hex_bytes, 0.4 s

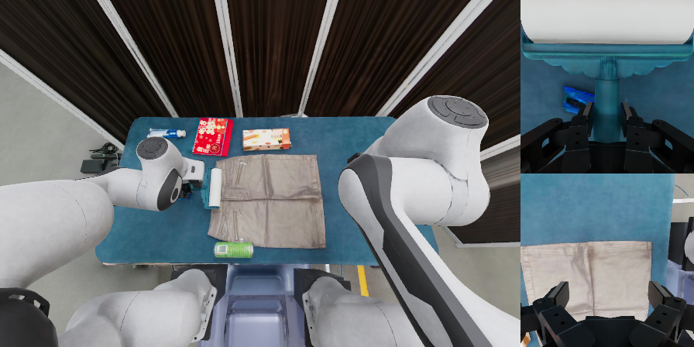R 249 533 159, -1 100 -3, -4 -3 -100, 85. L -283 725 234, -8 100 3, 2 3 -100, 29. Camera 837, -1 93 37, 100 1 0

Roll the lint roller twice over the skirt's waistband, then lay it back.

8008008008008008000058008088078007FE80AFF0
